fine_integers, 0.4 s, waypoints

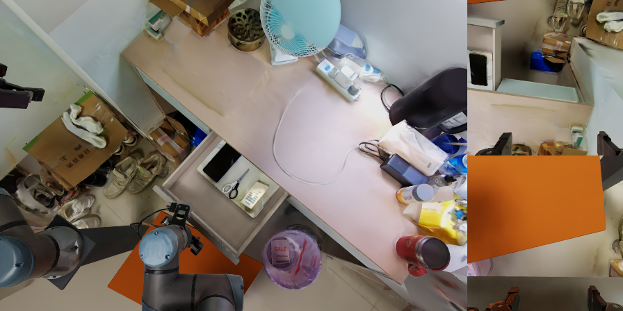R 262 8 -14, 7 -1 -100, 13 99 0, 72. L 374 375 426, 46 1 -89, -2 100 0, 88. Camera 384 -91 874, 19 13 -97, 55 -84 0
26231,758,-1434,1931,30673,-27,7160,37369,37491,42629,-189,26645,109,8760

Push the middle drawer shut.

27818,527,-3494,1907,30300,-63,7159,37370,37493,42632,-189,26653,115,8760
